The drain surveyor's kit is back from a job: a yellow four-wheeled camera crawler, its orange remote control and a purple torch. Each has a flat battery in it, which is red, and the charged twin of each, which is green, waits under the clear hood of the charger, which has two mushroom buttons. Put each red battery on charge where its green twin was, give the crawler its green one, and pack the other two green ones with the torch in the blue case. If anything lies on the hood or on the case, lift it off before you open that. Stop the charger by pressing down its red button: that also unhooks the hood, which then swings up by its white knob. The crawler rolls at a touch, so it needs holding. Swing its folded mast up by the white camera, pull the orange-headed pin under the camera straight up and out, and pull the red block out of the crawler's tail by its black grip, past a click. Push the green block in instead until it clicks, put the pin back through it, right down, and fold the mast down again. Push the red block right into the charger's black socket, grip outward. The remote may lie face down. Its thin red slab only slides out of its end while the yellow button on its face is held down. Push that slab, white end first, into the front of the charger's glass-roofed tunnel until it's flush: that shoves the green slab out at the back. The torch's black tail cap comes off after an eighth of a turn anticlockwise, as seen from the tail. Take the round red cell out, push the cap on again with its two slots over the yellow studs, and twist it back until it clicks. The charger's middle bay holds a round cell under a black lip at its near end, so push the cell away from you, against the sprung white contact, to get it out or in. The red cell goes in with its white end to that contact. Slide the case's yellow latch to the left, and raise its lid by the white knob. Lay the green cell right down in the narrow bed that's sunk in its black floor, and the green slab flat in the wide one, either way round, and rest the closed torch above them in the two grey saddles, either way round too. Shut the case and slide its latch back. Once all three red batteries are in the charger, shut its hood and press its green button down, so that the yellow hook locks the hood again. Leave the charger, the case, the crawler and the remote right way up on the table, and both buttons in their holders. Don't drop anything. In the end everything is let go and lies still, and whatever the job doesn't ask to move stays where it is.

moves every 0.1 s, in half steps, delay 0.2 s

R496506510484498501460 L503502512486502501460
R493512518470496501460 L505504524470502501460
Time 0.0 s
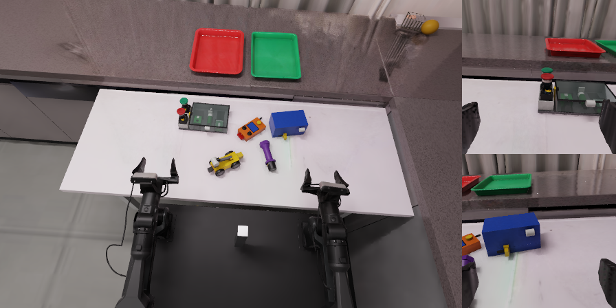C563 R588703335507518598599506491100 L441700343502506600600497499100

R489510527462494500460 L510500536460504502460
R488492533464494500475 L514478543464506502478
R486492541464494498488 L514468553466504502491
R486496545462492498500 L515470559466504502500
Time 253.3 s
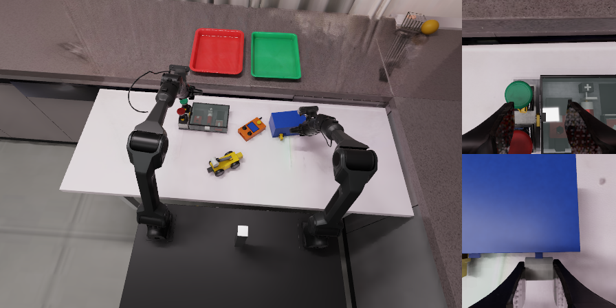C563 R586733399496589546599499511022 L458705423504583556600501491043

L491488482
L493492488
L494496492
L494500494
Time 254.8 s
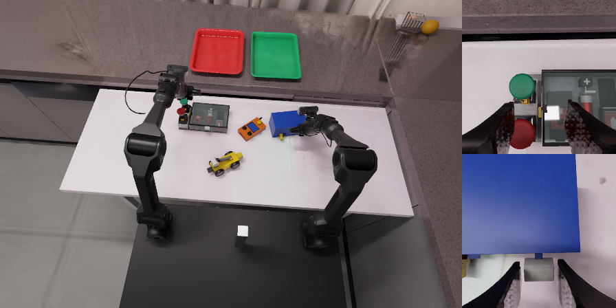C563 R586733399496589546599499510034 L457703420504583555600501491043

R500496496
R500496496
R500498496
R500496498
R501476488
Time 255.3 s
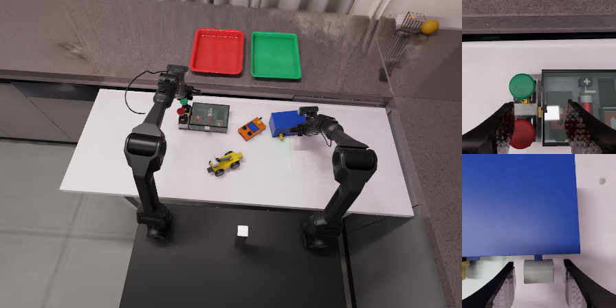C563 R586733399496589546600500510039 L457703420504583555600501491043

R501456478
R472458467492500498500
R446472462484500499500
R446488468484500499500
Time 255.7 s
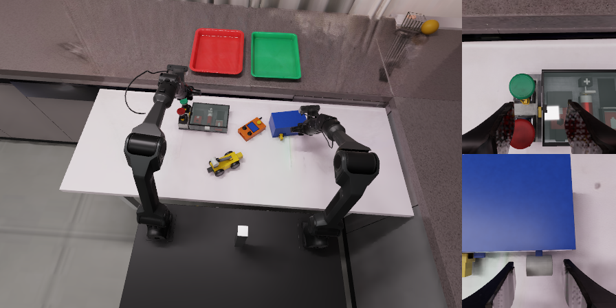C563 R586728398496588548600499510039 L457703420504583555600501491043

R439500475484498499500
R431506477484498497500
R435510479484500497500
R449538482486500497500
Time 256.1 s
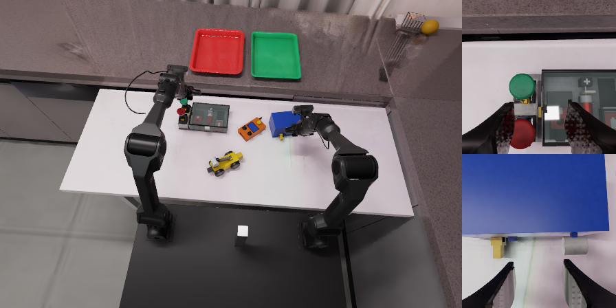C563 R577726393496591541600500510039 L457703420504583555600501491043

R467568488486500497500
R484570491488500497500
R492550492492498496500
R498526494496498496500
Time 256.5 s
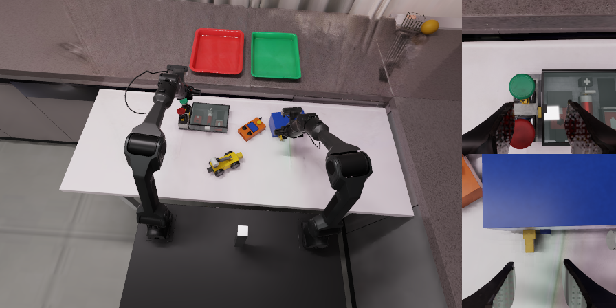C563 R568729391496593537600501510039 L457703420504583555600501491043

R500532504
R502548510
R503556512
R503556512
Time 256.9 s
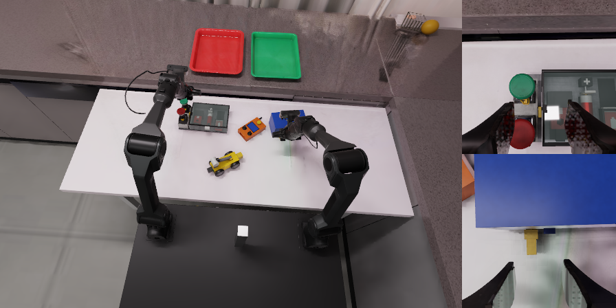C563 R567734391496593535600501509039 L457703420504583555600501491043

R500546510
R500538510
R500524506
R500512504
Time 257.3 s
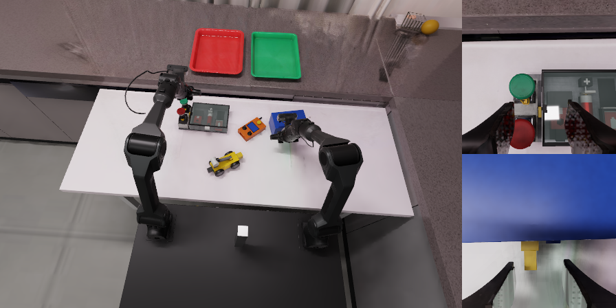C563 R567743393496594534600501509039 L457703420504583555600501491043

R512506503
R522504505
R530504507
R534504504
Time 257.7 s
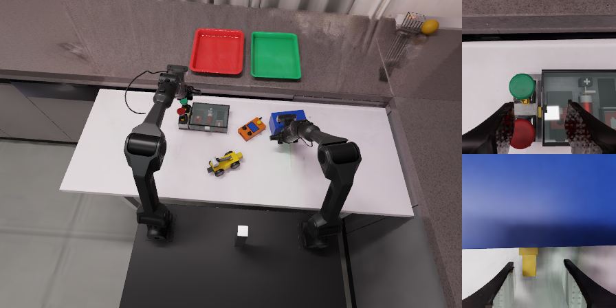C563 R568744394496594534600500510039 L457703420504583555600501491043

R534504504
R536504506
R526504503
R514504503
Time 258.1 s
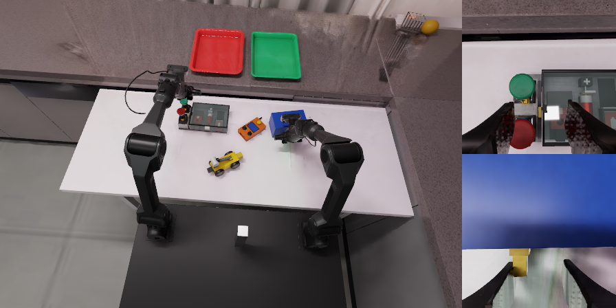C563 R572744394496594534599500511039 L457703420504583555600501491043

R508504502
R508504502
R504486494
R501466486
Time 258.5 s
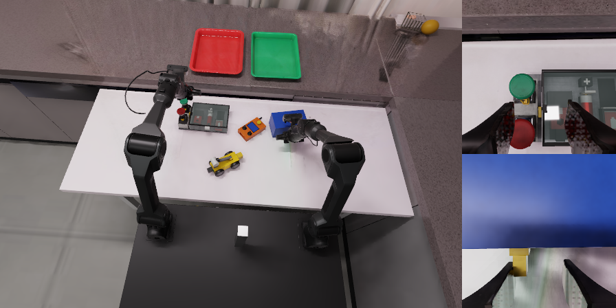C563 R574744395496594534599500511039 L457703420504583555600501491043

R500442466
R500428448
R502424424
R506426408494500496500
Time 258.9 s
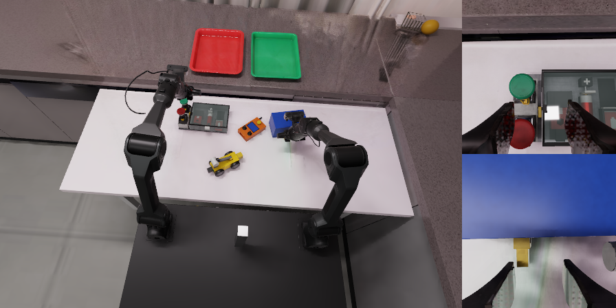C563 R574738393496593536600501510039 L457703420504583555600501491043

R505456430492500496500
R502486458492498496500
R501508478492498496500
R499514484492498496500
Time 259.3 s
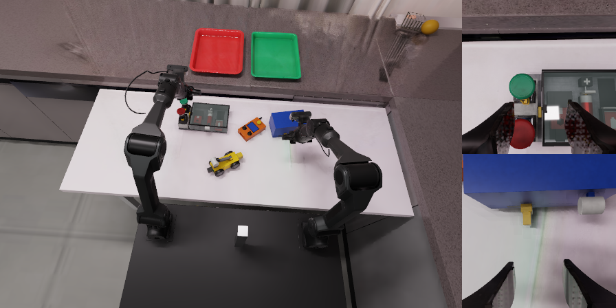C563 R575725383496593537600500509039 L457703420504583555600501491043

R499514486492498496500
R499512486492498498500
R499512488494498498500
R500510492
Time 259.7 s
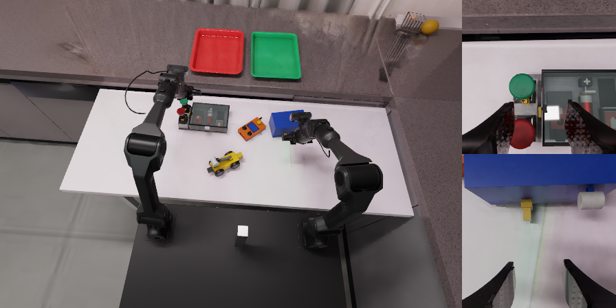C563 R575725382497593536600500509039 L457703420504583555600501491043

R500506496
R500504500
hold
hold
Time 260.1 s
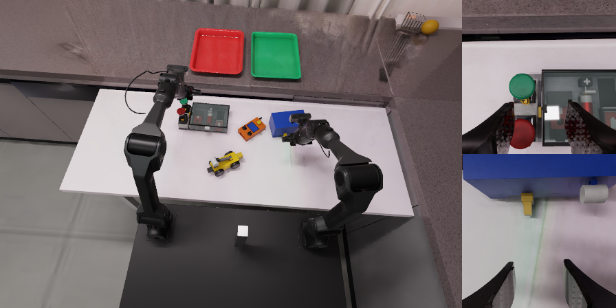C563 R575726381497594534600500510039 L457703420504583555600501491043

hold
hold
hold
hold
hold
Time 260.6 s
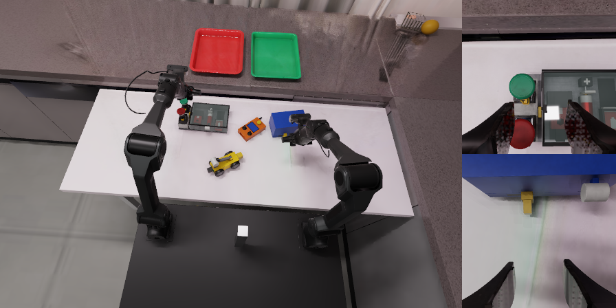C563 R575726381497594534600500510039 L457703420504583555600501491043

hold
hold
hold
hold
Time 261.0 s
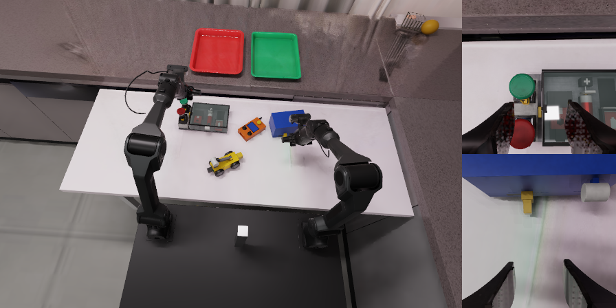C563 R575726381497594534600500510039 L457703420504583555600501491043

hold
hold
hold
hold
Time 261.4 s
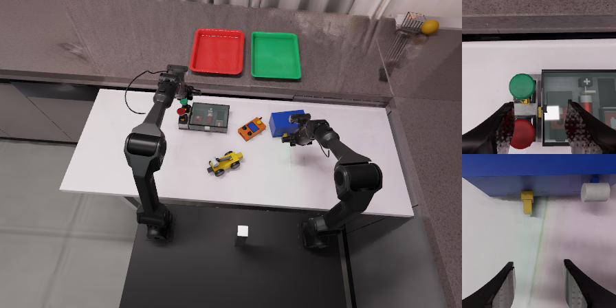C563 R575726381497594534600500510039 L457703420504583555600501491043

hold
hold
hold
hold
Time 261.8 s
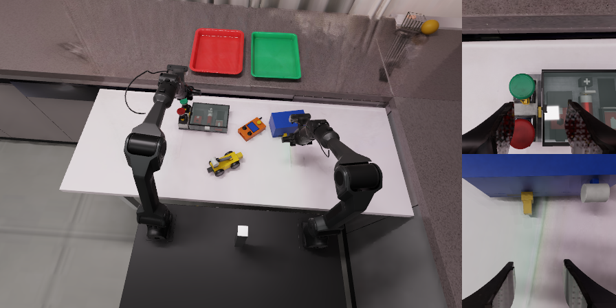C563 R575726381497594534600500510039 L457703420504583555600501491043

done
